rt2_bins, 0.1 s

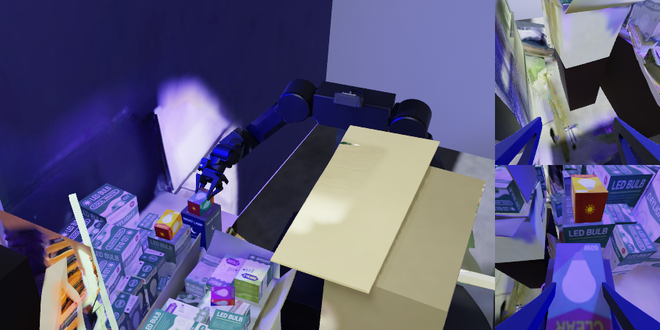R 500 -402 231, 85 -11 -52, -12 -99 1, 42. L 377 57 172, 82 -36 -45, -41 -91 -1, 74. Base. Camera 1877 346 1427, -76 -32 -56, -39 92 0

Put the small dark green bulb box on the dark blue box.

0 128 128 128 128 128 128 155 128 128 128 128 128 128 63 128 128 128
